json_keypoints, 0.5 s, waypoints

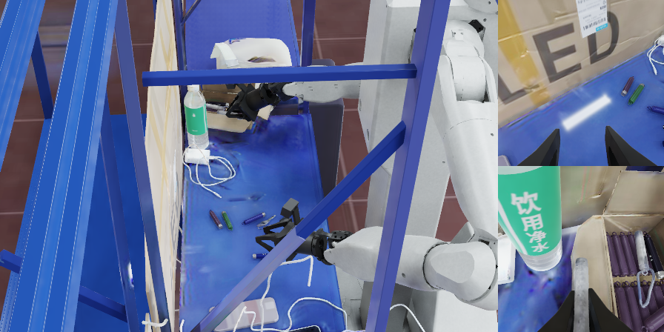R 464 -308 101, 71 -29 -64, -32 -95 8, 11. L 400 225 146, 82 -50 -29, -55 -82 -14, 37. Camera 503 1522 1564, -4 -74 -68, -100 5 0
{"right": {"points": [378.5, -273.5, 177.3, 468.9, -293.5, 99.5, 459.2, -322.7, 101.8]}, "left": {"points": [302.1, 285.0, 180.6, 384.8, 201.9, 142.4, 415.9, 248.7, 150.2]}}

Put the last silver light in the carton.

{"right": {"points": [403.1, -308.7, 181.1, 485.3, -338.8, 98.4, 478.1, -357.3, 100.4]}, "left": {"points": [301.8, 284.7, 180.5, 384.4, 201.4, 142.3, 416.0, 248.8, 150.2]}}
